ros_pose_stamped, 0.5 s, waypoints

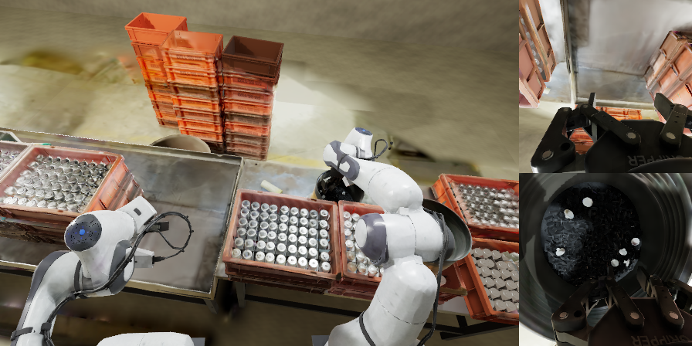R 639 -332 145, -11 18 -98, -44 87 21, 41. L 348 359 362, 49 0 -87, 1 100 1, 88. Camera -42 33 1126, 62 -3 -78, -2 -100 3
right_pose: {position: {x: 0.6391, y: -0.3324, z: 0.1454}, orientation: {x: 0.230, y: -0.968, z: -0.099, w: 0.033}}
right_gripper: {position: 0.0407}
left_pose: {position: {x: 0.3476, y: 0.3590, z: 0.3616}, orientation: {x: 0.004, y: 0.968, z: 0.003, w: 0.252}}
left_gripper: {position: 0.0878}

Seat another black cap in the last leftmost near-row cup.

right_pose: {position: {x: 0.6368, y: -0.3327, z: 0.1270}, orientation: {x: 0.230, y: -0.967, z: -0.103, w: 0.025}}
right_gripper: {position: 0.0396}
